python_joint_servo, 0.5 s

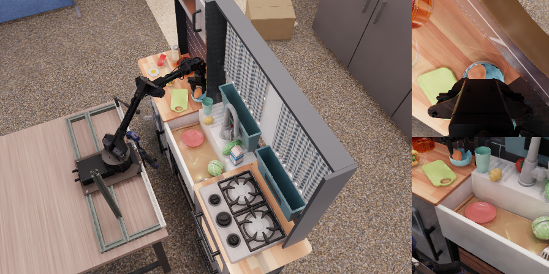R joints 25 47 -33 0 77 -20, 413 189 50, -2 -2 -100, 71 -71 0, 37. Camera 27 -741 1214, 22 50 -84, 91 -42 -1
arm.servo_j([0.428, 0.817, -0.576, -0.004, 1.342, -0.354])
arm.gripper.move(0.037)

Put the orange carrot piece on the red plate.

arm.servo_j([0.426, 0.855, -0.579, -0.005, 1.328, -0.357])
